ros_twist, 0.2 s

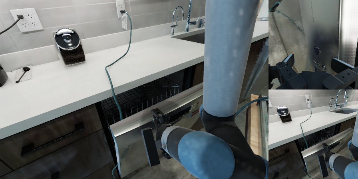R 388 148 -128, 58 -47 -66, 51 -42 75, 85. Camera 236 441 285, 53 -65 -55, -81 -59 -9

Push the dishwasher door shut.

twist: {linear: {x: 0.046, y: -0.025, z: 0.014}, angular: {x: 0.00, y: 0.00, z: 0.06}}
gripper: {position: 0.085}
